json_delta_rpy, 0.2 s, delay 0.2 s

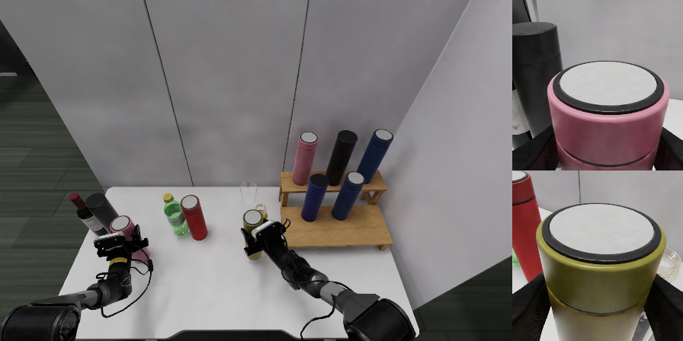R 380 -54 206, 77 56 -29, 59 -81 -1, 64. L 376 369 172, 92 27 -27, 28 -96 0, 64. Camera -48 -63 962, 66 0 -75, 1 -100 1

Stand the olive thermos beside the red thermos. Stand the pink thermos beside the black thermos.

{"right": {"position": {"x": -1.4, "y": 10.3, "z": -1.9}, "rotation": {"roll": 0.3, "pitch": -0.4, "yaw": 1.2}, "grip": 0.53}, "left": {"position": {"x": 0.5, "y": -0.3, "z": -0.5}, "grip": 0.54}}
